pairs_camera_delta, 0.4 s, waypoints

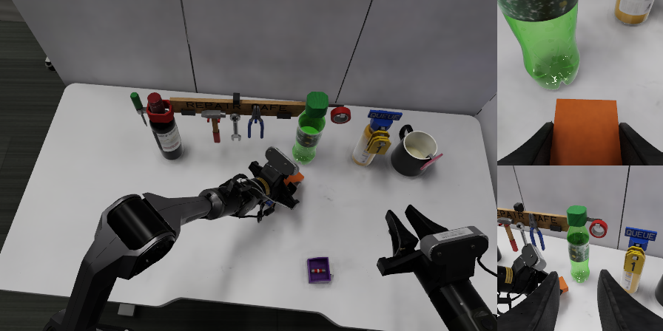R 241 81 622, -26 -70 67, 97 -20 16, 26. L 97 32 974, 56 -16 81, 67 66 -34, 46. Camera 938, 0 -46 -89

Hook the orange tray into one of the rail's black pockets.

R: position x=+0 y=+0 z=+0 rotation rx=-0.1 ry=+0.1 rz=-0.1 grip=+1 | L: position x=+1 y=-7 z=-15 rotation rx=+0.1 ry=+0.2 rz=-0.1 grip=-12
